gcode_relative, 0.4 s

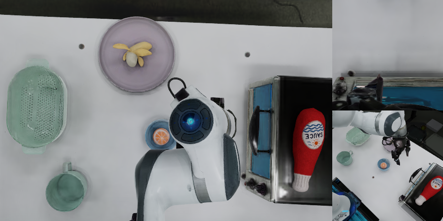R 492 -154 242, -1 -31 -95, 100 -4 0, 84. Camera 497 30 1063, 5 -4 -100, 2 -100 4

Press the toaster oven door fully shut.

G91 G1 X0.0 Y-0.3 Z-0.4 A0.0 B0.0 C0.0 S83.5
